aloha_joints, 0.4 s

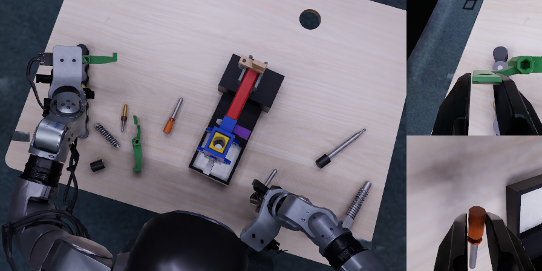R joints -42 -45 65 2 -53 -21 41, 189 -79 55, 5 32 -94, 27 90 33, 14. L joints -17 44 6 2 -44 47 28, 306 359 138, 62 45 -64, 34 -89 -29, 18. Camera 112 11 1082, 16 5 -99, 32 -95 0
[-0.298, 0.772, 0.110, 0.038, -0.761, 0.820, 0.484, 0.22, -0.742, -0.793, 1.132, 0.041, -0.931, -0.361, 0.714, 0.17]

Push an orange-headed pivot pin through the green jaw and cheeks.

[-0.137, 0.842, 0.096, -0.057, -0.668, 0.657, 0.390, 0.00, -0.665, -0.675, 1.177, 0.001, -1.041, -0.286, 0.623, 0.00]
